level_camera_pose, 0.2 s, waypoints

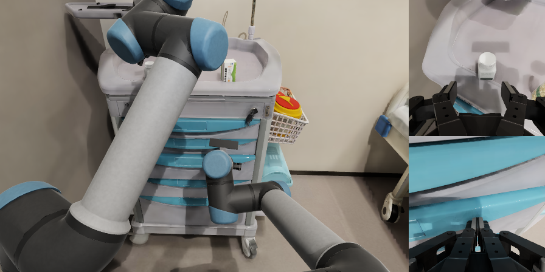R 76 622 722, 16 65 74, 98 0 -21, 1. L -155 236 745, -35 68 65, 88 0 48, 58. Camera 1270, 0 56 83, 100 0 0
R519655430516565574598500479001 L461559436465568565588500548058

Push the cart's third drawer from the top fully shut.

R519655431515565575598500480000 L461559436465568564588500548058
